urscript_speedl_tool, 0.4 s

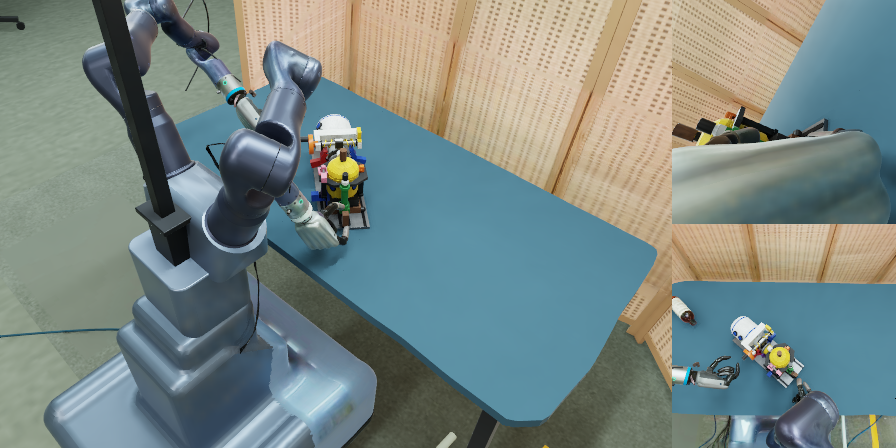R 30 915 980, 71 13 69, 26 87 -43, 46, tips -12 87 126, -27 124 149, -30 77 98, -43 78 81, -58 81 72. L -114 802 1206, 88 38 27, 10 40 -91, 31, tips -3 90 119, 15 115 147, 17 78 90, 32 83 76, 51 85 69. Camera 994, 1 69 72, 100 -1 0

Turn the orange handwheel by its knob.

speedl(in_tool([0.000, 0.000, 0.000, 0.00, 0.00, 0.00]), a=5) # right
rq_move(121) # right
set_thumb([0.000, 0.000, 0.000]) # right
set_index([0.000, 0.000, 0.000]) # right
set_middle([0.000, 0.000, 0.000]) # right
set_ring([0.000, 0.000, 0.000]) # right
set_little([0.000, 0.000, 0.000]) # right
speedl(in_tool([-0.044, 0.035, -0.010, 0.05, 0.17, 0.19]), a=5) # left
rq_move(176) # left
set_thumb([0.000, 0.000, 0.000]) # left
set_index([0.000, 0.000, 0.000]) # left
set_middle([0.000, 0.000, 0.000]) # left
set_ring([0.000, 0.000, 0.000]) # left
set_little([0.000, 0.000, 0.000]) # left
